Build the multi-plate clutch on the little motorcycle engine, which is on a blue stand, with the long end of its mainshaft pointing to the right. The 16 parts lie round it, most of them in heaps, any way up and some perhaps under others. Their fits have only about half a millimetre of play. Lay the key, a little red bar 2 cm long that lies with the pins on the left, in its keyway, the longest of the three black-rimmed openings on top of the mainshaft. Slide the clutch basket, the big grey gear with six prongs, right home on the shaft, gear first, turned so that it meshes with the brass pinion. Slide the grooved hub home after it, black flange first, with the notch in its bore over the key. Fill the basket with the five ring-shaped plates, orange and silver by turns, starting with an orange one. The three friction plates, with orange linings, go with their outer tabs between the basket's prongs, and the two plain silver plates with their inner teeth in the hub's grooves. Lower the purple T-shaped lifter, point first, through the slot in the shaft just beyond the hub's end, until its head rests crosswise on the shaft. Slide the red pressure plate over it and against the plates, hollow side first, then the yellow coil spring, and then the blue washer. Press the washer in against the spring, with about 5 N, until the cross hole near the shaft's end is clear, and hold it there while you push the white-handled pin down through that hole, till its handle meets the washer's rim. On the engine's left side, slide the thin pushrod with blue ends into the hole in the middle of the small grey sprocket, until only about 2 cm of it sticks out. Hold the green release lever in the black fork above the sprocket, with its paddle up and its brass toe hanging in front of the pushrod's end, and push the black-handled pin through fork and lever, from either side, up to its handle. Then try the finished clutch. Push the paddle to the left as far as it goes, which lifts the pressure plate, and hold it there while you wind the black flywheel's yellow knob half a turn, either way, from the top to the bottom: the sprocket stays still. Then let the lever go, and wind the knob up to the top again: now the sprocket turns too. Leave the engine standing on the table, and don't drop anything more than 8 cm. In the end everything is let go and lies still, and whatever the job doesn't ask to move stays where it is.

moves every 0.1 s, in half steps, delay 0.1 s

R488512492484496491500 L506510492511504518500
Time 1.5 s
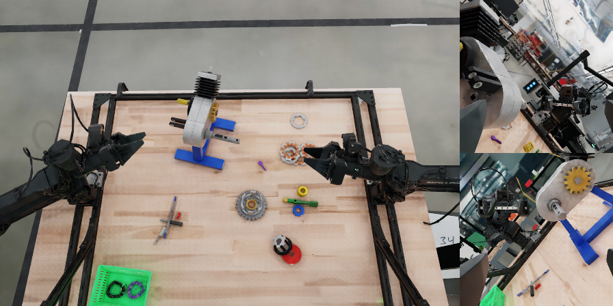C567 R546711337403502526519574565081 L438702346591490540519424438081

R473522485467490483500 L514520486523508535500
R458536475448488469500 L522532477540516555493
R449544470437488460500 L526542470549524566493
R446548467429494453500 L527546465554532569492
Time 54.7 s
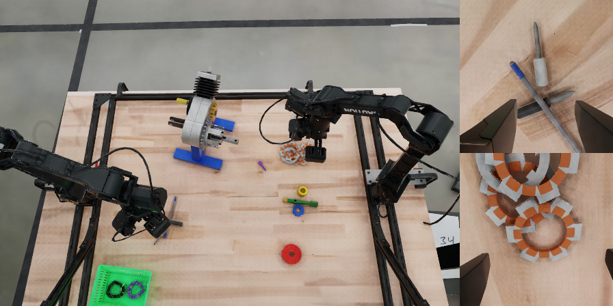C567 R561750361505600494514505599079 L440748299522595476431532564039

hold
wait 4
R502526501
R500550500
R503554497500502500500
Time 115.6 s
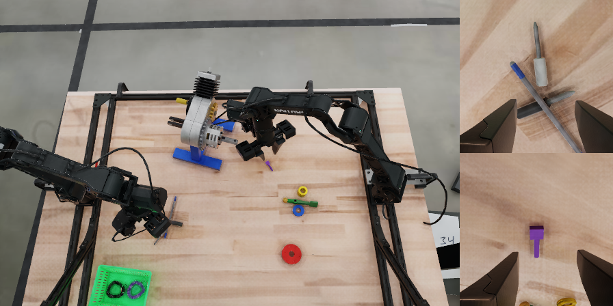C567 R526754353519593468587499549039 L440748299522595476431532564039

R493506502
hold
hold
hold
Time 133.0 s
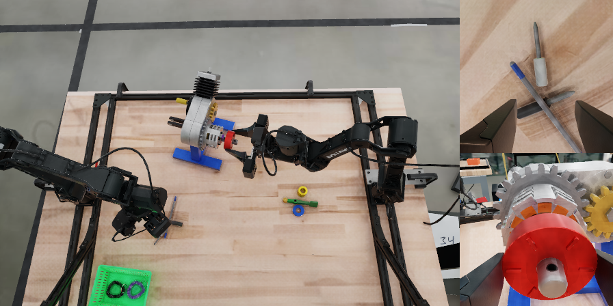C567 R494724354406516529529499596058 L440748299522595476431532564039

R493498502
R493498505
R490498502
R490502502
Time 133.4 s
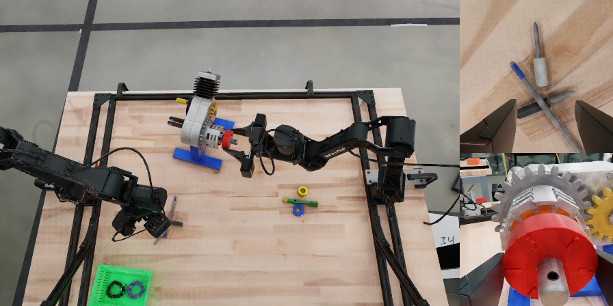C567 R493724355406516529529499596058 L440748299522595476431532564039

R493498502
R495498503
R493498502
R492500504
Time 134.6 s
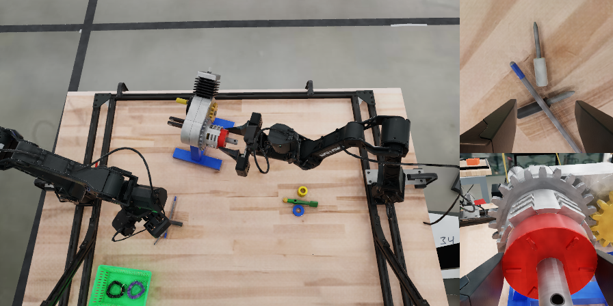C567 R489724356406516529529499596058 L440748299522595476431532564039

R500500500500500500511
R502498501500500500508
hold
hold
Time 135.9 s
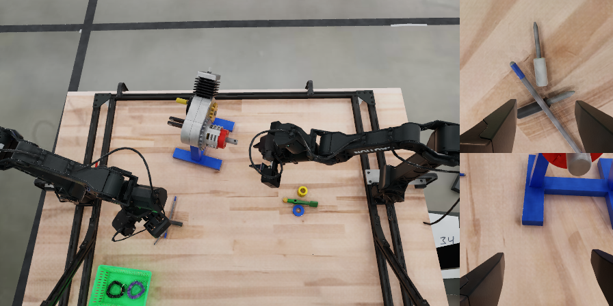C567 R514734343430570516519497598057 L440748299522595476431532564039

R609548440487486416491
R610548441489486417494
R605544445491488421491
R599540448494488424494
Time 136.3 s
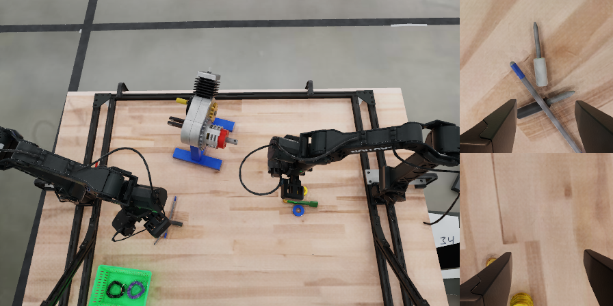C567 R536743331479598503507498600047 L440748299522595476431532564039

R572528461495492444495
R550518475497496463500
R523508488499498483500
R508502496500498494500
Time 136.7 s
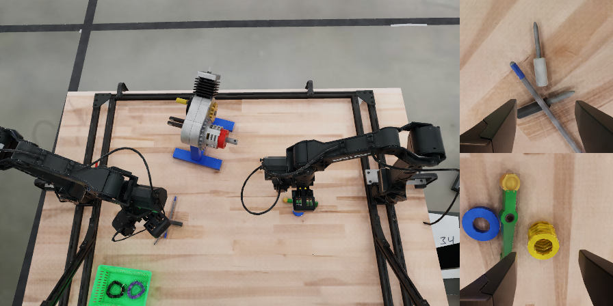C567 R550748324514599501501499600041 L440748299522595476431532564039

hold
hold
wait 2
R507524501
R513550503
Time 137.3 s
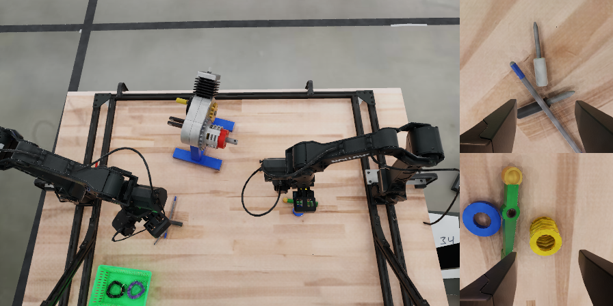C567 R550748324515599501501499600041 L440748299522595476431532564039

R513556503
R509548502
R504530501
R503520500
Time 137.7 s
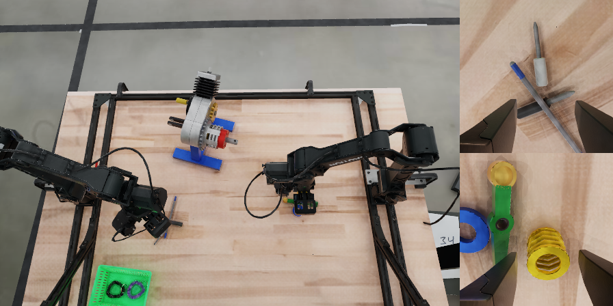C567 R552758325514599501501499600041 L440748299522595476431532564039

R501508498
hold
R500500500500500497477
R500500500501500498477
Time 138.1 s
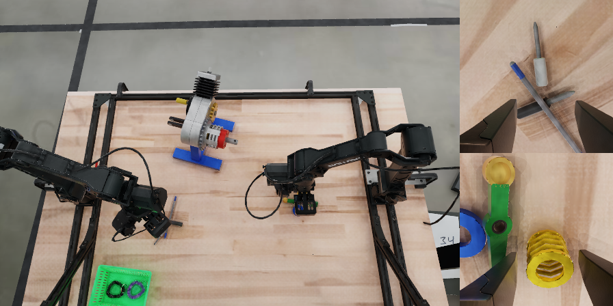C567 R552760325515599501501499600037 L440748299522595476431532564039

R500500500500500500486
R500500500500500500490
R500500500498500499490
R500500500500500500490
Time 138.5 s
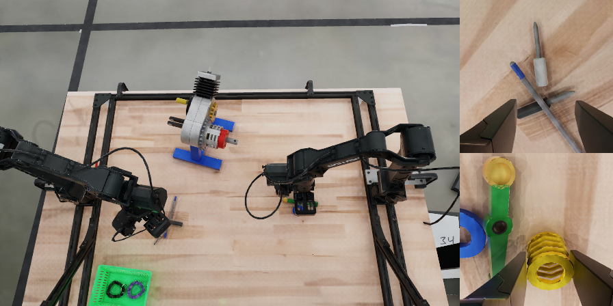C567 R552760325515599501501499600029 L440748299522595476431532564039

hold
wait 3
R496474502500500503490
R495448503500500506490
R469434518503504531490
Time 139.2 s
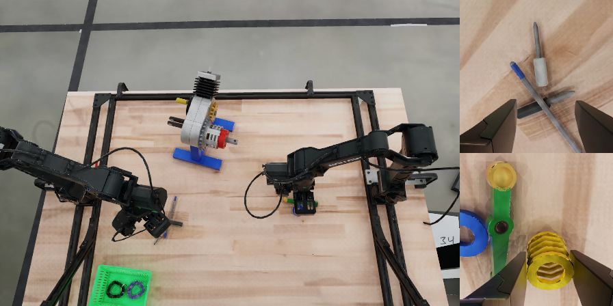C567 R552757325514599500501499600029 L440748299522595476431532564039

R447436531504508554490
R421440543508512577490
R412442548510514587490
R409442551513514593490
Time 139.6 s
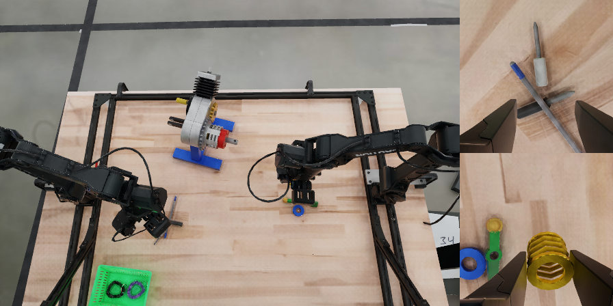C567 R541744331475597505508497600029 L440748299522595476431532564039

R411440553515514591490
R412438551516514592490
R413438550516516592490
R420442550514516588490
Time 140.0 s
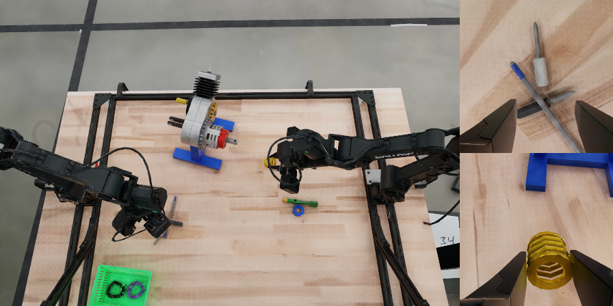C567 R522733342423561518520496598029 L440748299522595476431532564039

R425442549515514584490
R438458536512508554490
R449478523507504529490
R471496512501502508490
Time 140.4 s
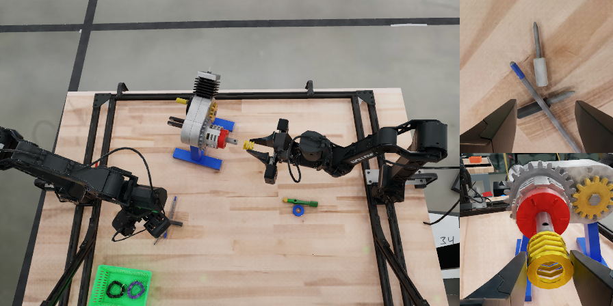C567 R508724350406517529529499596029 L440748299522595476431532564039

R490498505
hold
hold
hold
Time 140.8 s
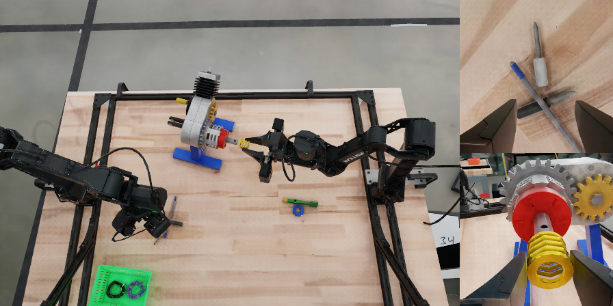C567 R505724351406515529530499596029 L440748299522595476431532564039

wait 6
R498498499
R497496500502498501490
R493498502
R492500504
R493502502
R493498502
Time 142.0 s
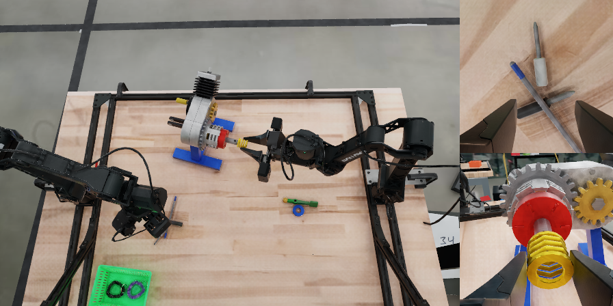C567 R504724351405514529529500596029 L440748299522595476431532564039

R493502502
R493500502
R493500502
R490498502
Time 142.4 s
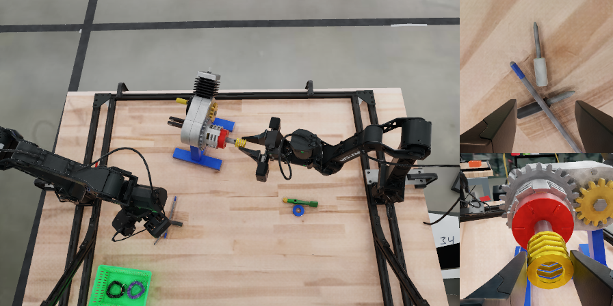C567 R503724352405515529529500596029 L440748299522595476431532564039

R492500504
R492500504
R490498502
R489498504
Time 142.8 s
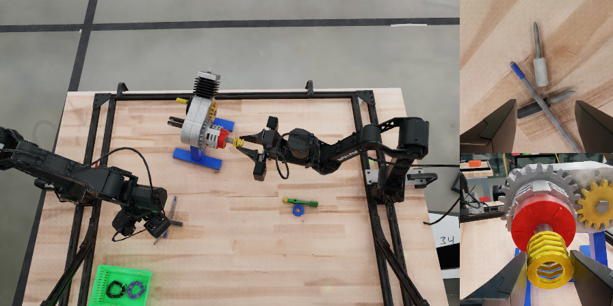C567 R501724352405515529529500596029 L440748299522595476431532564039

R492502501
R492500504
R492500504
R490498502
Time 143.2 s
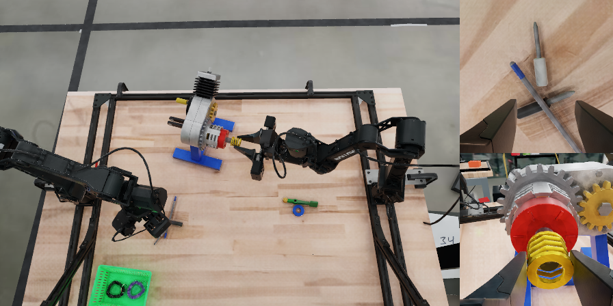C567 R499724353405515529529500596029 L440748299522595476431532564039

R493498502
R493500502
R490500502
R487500502
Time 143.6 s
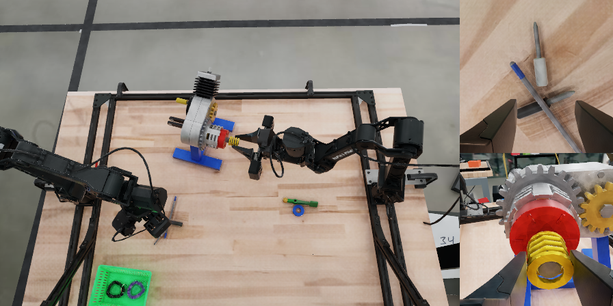C567 R498724353405515529529500596029 L440748299522595476431532564039

R492500504
R493500502
R493500502
R496502502
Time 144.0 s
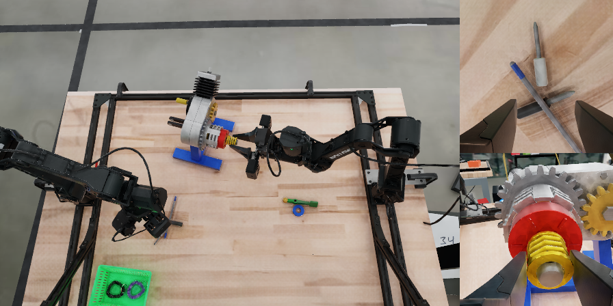C567 R496724354405515529529500596029 L440748299522595476431532564039

hold
hold
hold
R500498500500500500514
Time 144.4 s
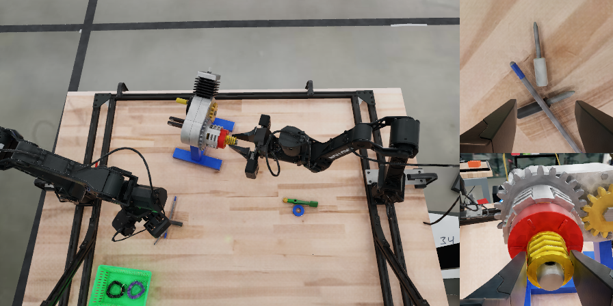C567 R496724354405515529529500596029 L440748299522595476431532564039

R500502500500500500512
R500500500500500500509
hold
hold
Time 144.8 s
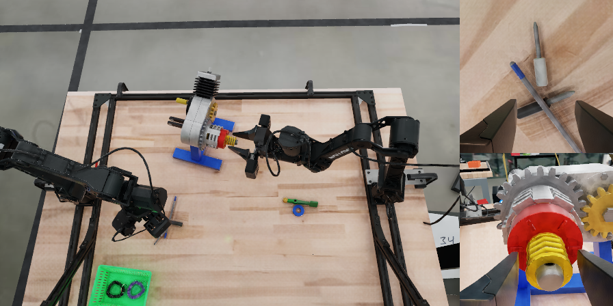C567 R496724354405515529529499596040 L440748299522595476431532564039

hold
R521500491501498496500
R540502484503496490500
R562520461510488467500
